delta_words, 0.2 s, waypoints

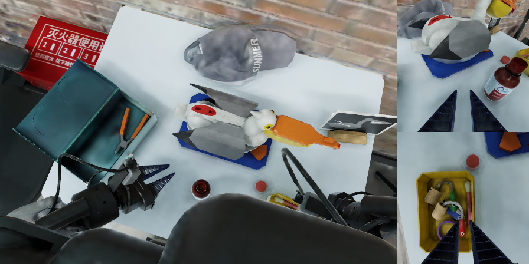R 261 806 13, -34 93 14, 43 2 90, 19. L -72 816 119, 79 37 48, 57 -18 -80, 24. Camera 872, 0 97 26, 100 0 0

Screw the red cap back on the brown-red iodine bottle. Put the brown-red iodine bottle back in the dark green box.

R left 32 up 12 away 27 tipnear 1 ccw 3 tipright 3 open 5 L left 2 down 7 near 24 tipaway 4 cw 3 open 12
